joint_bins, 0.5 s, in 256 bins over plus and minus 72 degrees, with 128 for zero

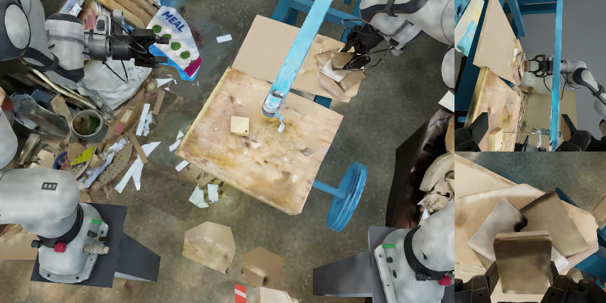R joints 11 37 -3 -103 33 136 67, 637 -319 38, -4 34 -94, -99 -12 0, 63. L joints 7 26 -2 -128 -87 101 63, 531 262 158, 14 -97 -18, 3 -18 98, 88. Camera -157 29 1057, 38 3 -92, 8 -100 1

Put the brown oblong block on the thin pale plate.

128 128 128 128 128 128 128 67 128 128 128 128 128 128 128 254
